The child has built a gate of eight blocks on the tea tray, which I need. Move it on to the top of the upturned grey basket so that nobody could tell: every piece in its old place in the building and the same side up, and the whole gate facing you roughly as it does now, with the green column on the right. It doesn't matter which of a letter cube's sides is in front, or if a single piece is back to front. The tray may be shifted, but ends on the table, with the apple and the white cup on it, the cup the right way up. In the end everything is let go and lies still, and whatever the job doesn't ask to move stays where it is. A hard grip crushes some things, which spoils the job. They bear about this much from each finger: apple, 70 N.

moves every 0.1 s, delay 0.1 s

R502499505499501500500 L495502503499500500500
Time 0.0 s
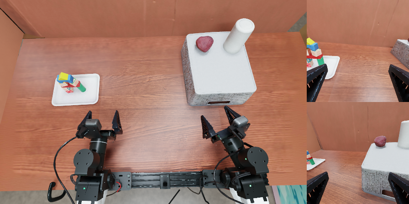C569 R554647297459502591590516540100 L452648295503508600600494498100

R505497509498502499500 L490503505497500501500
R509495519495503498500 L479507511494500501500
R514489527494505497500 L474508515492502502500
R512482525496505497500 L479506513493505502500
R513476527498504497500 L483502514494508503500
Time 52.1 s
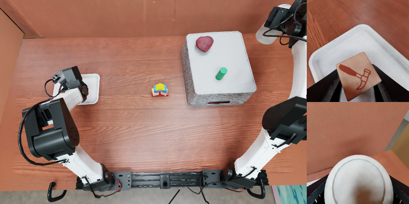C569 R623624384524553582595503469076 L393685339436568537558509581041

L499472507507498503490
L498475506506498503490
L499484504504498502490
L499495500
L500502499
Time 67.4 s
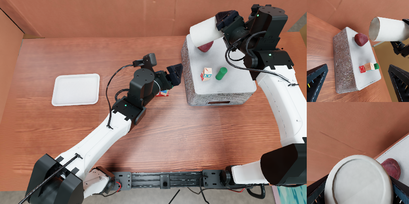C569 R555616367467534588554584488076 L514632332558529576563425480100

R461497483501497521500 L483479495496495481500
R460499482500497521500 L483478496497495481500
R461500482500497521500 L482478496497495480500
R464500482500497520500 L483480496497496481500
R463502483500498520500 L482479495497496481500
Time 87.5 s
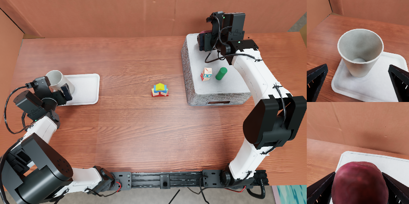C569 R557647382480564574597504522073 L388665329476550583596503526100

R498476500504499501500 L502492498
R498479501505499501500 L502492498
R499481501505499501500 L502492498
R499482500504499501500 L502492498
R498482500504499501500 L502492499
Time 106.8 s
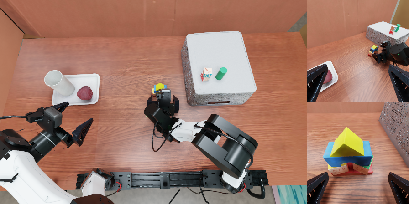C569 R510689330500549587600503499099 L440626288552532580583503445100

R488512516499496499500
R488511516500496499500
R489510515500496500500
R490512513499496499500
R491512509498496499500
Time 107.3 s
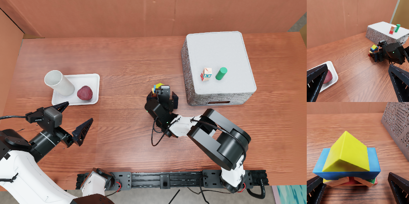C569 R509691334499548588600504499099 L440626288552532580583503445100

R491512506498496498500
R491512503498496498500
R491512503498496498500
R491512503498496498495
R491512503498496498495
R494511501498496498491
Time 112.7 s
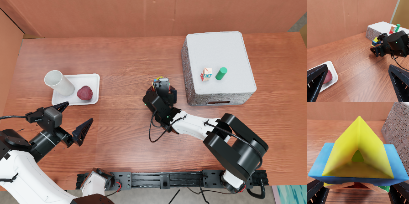C569 R508677335498551586600500502085 L440626288552532580583503445100

R492458507503499504500
R492457507504499504500
R492457507504499504500
R492457506503499504500
R493458506503499503500
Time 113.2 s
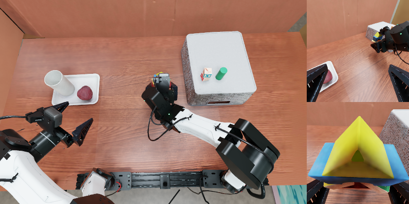C569 R508667335498551586600500502085 L440626288552532580583503445100

R493457505503499504500
R494457505503499503500
R494458504503499503500
R494458504503499503500
R494456505503499504500
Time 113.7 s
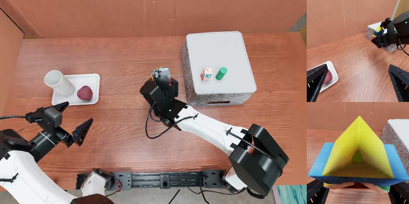C569 R508658335498551586600500502085 L440626288552532580583503445100

R494454505504499504500
R494454505504499505500
R495455504504499504500
R496456504503499504500
R497456504503499504500
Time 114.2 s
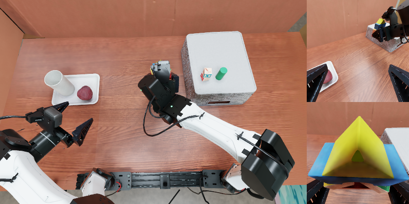C569 R507648336498551586600500502085 L440626288552532580583503445100

R501457504503499504500
R505458504503499504500
R518466503502499502500
R529473503500498501500
R538480503
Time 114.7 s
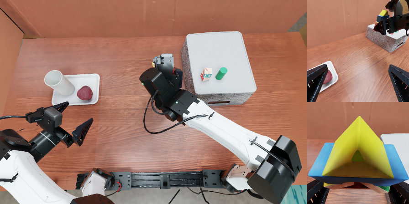C569 R511638337498550587600503500085 L440626288552532580583503445100

R543489502500496500500
R533497501499495499500
R531499502499494499500
R531499502499494499500
R530499501499494499500
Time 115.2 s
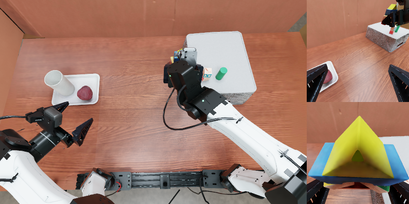C569 R529636338499550587600504499085 L440626288552532580583503445100

R531497501500494500500
R532497501500493500500
R530498501500493499500
R529498501500493499500
R529499501500492500500
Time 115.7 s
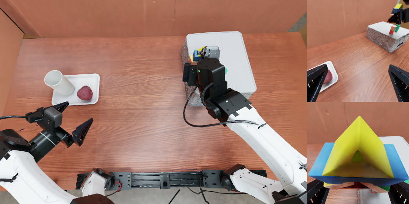C569 R545635340498549587600505499085 L440626288552532580583503445100

R526500501499493500500
R521501501500492500500
R515503500500492500500
R513505499500492500500
R509505499500493499500
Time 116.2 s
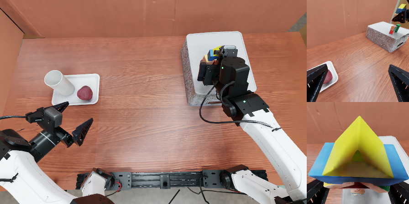C569 R558637340497550587600506500085 L440626288552532580583503445100

R506504500500493500500
R504503500500494500500
R503503499501494500500
R502502499501495500500
R500501499500495499500
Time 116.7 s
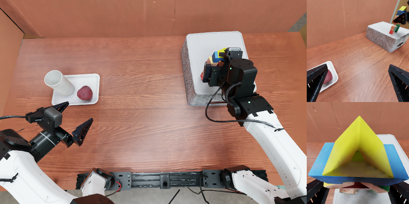C569 R561640341495550586600506502085 L440626288552532580583503445100

R501500499501495500500
R501501500501496500500
R501502499501496500500
R499500499500496500500
R498499499500496499500
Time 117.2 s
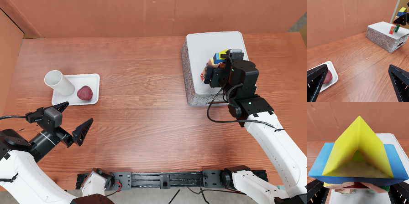C569 R563642341495550586600506502085 L440626288552532580583503445100

R498497500501496499500
R498497500501496500500
R498497500501496500500
R497497500501496500500
R497498499501497500500
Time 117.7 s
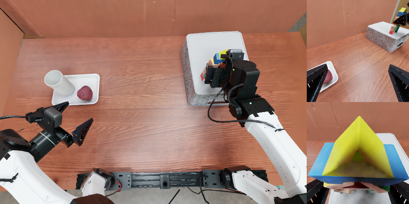C569 R563641341494550586600506504085 L440626288552532580583503445100

R498498499
hold
hold
hold
hold
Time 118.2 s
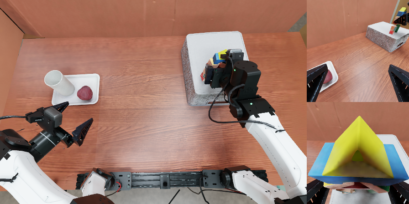C569 R562641340492550587600506506085 L440626288552532580583503445100

R501502500
R502504500
R502507499499499500500
R502509499
R502508499
R501508499
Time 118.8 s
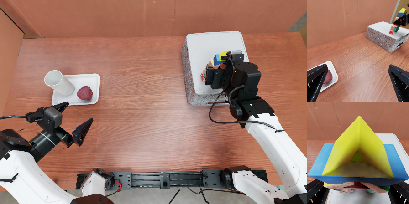C569 R563643340492550586600506506085 L440626288552532580583503445100

R500508500
R499507500
R499506500
R500506500
R500505501
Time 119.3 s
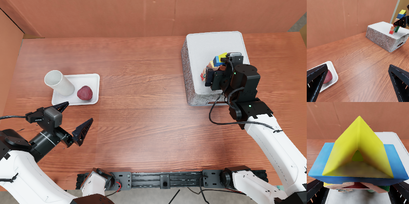C569 R563645340491549587600506507085 L440626288552532580583503445100

R500504501
R500503501
R500504501
R500504501
R500504501
R500503501
R500503501
R500503501
R499503500
R500501500
hold
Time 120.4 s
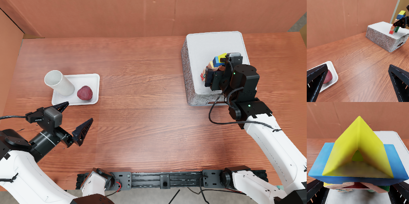C569 R563645340491550586600506507085 L440626288552532580583503445100

hold
R499500500500500500515
R500500500500500500515
R500500500500500500509
hold
hold
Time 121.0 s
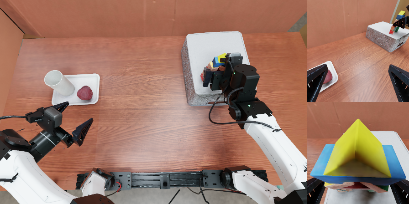C569 R563645340491550586600506507099 L440626288552532580583503445100

hold
R499496499501500500500
R499491498502500500500
R500486494
R500481490
R500477487503500500500
R499474487504500500500
R499471486504500500500
R500469484504500500500
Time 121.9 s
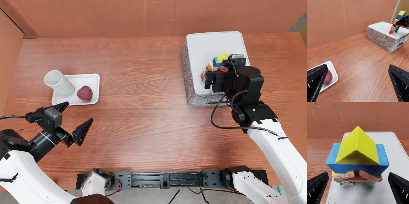C569 R564642335491550586600506507099 L440626288552532580583503445100

R501460481505500501500
R501451478506500501500
R500453478505500501500
R500459479504500500500
R500472484502500500500
